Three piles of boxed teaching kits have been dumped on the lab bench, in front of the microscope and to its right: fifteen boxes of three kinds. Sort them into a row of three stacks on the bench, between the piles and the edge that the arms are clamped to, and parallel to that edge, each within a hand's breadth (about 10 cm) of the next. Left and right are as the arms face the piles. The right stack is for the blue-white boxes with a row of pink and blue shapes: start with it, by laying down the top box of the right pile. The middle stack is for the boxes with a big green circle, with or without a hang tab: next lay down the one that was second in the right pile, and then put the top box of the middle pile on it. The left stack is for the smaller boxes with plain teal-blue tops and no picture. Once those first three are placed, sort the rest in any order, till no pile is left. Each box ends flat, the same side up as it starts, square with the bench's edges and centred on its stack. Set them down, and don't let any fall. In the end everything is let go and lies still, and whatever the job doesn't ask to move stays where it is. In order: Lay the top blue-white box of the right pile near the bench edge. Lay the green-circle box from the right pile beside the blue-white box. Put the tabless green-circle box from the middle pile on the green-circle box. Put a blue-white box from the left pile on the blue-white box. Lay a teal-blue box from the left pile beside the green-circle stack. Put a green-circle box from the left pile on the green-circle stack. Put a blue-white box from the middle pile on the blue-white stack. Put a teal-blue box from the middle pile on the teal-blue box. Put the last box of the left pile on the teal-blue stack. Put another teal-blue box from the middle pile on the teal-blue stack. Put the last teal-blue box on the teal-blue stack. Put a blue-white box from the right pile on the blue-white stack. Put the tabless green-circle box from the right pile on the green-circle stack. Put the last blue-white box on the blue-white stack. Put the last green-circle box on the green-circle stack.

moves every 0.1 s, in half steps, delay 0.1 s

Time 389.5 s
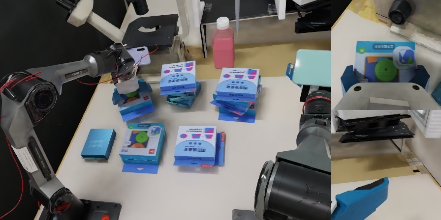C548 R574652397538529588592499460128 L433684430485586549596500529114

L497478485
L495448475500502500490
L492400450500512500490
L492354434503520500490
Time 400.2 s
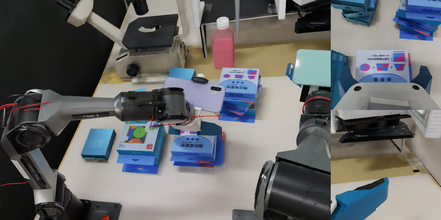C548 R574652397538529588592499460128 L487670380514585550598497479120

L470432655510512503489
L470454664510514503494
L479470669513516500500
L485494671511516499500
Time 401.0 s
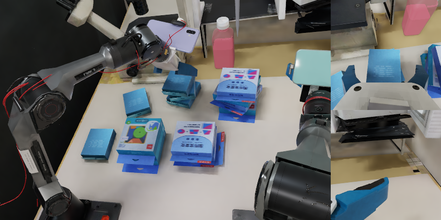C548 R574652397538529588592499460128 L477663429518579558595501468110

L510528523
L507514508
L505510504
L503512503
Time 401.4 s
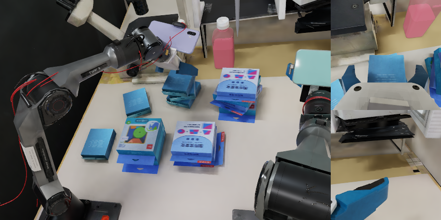C548 R574652397538529588592499460128 L478666434520579559594501466110

L503512503
L503510503
L500506503
hold
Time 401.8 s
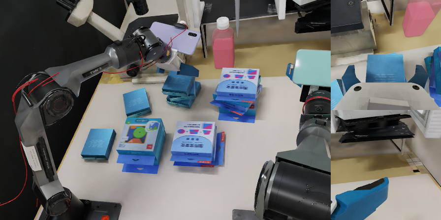C548 R574652397538529588592499460128 L479667433520579558594501466110

hold
L500496503
hold
hold
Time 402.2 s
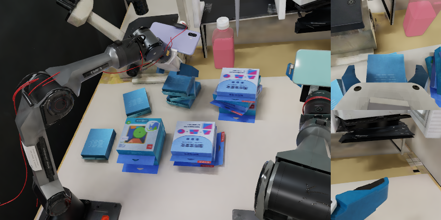C548 R574652397538529588592499460128 L478667434520579558594501466110

hold
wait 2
L500524500
L501550498
L500554497
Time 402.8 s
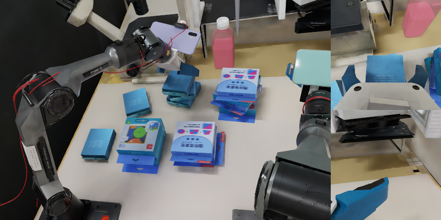C548 R574652397538529588592499460128 L479669434521579558594500465110

L495552496
L494530498497498500483
L496514499500498500483
L494508498500498500492
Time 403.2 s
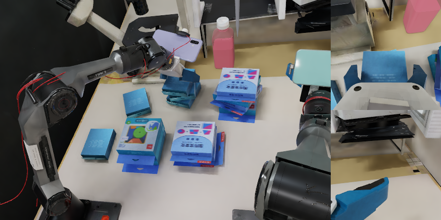C548 R574652397538529588592499460128 L479674434521579558594500465094

L494510495
L494508495
L494508495
L495504496499500502460
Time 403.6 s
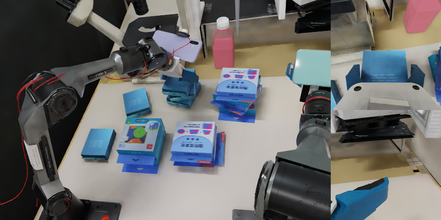C548 R574652397538529588592499460128 L479675434521579558594500466094

L497502497499500502460
L498500499500500500466
L498500499500500500467
L498500499500500500467
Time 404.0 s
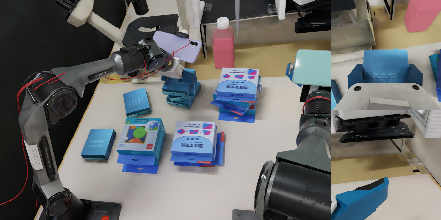C548 R574652397538529588592499460128 L479675434521579558594500466084

L498500499500500500468
L491470492
L482440488
L436428461500496500490
L396426441
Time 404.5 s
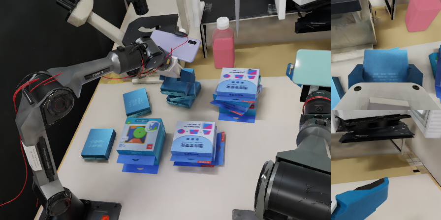C548 R574652397538529588592499460128 L477672432520580557594500466083

L361438424500492500490
L349454416499490502490
L347466412499490502490
L346472411500490500490
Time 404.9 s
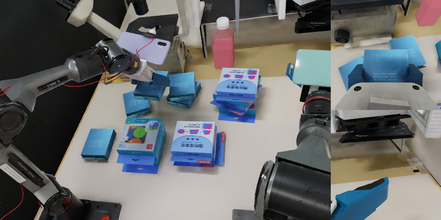C548 R574652397538529588592499460128 L452661417517579558596500471083

L346488411500490500490
L347502410500490500490
L347512410499490502490
L348516408499490502490
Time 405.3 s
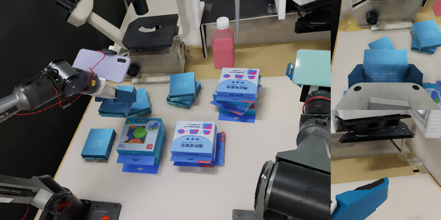C548 R574652397538529588592499460128 L429660404514579559597500477083

L374552424500492503490
L403590439500494503490
L450606467
L484598495
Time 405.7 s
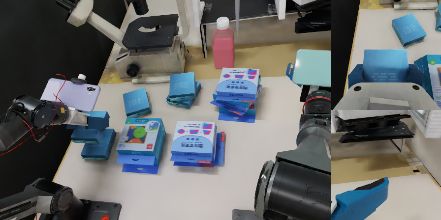C548 R574652397538529588592499460128 L407671390509581558599501483083

L506550512507502495490
L509512518508502496490
L507494516505500497490
L504494511
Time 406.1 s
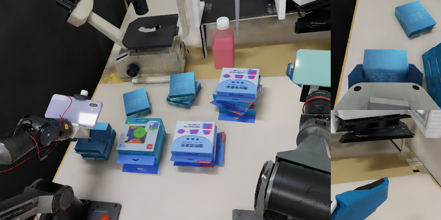C548 R574652397538529588592499460128 L406680390510579560598500483083

L504496508
L504498508
L505498507
L503498505
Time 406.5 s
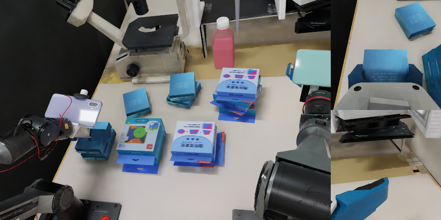C548 R574652397538529588592499460128 L406680390510579561599500483083

L502496504
L500496503
L500496503
L500496503
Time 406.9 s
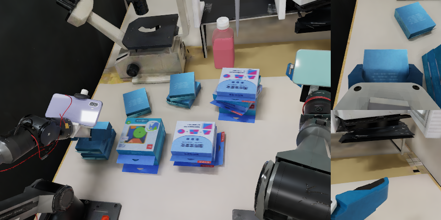C548 R574652397538529588592499460128 L406680391511579561598500483083

L500496503
L500496503
L500496503
hold
hold
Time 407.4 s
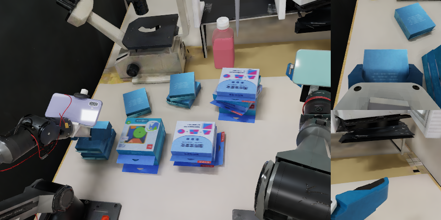C548 R574652397538529588592499460128 L406680391511579561598500483083

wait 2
L501508498
L500518497
L501518496499500502527
L498520493497500503527
L497490495496498502521
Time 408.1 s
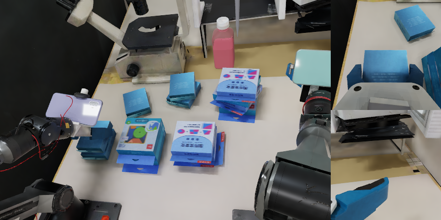C548 R574652397538529588592499460128 L407680392511578562599500483097

L495464496
L494458539489484501500
L494464577482470501500
L505488612479456501500
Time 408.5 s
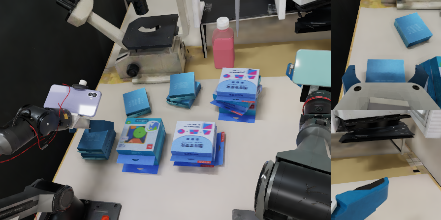C548 R574652397538529588592499460128 L408673399508579560599499489109

L513508627479450504500
L554520611487458503500
L589522590495468503500
L610518574503474503500
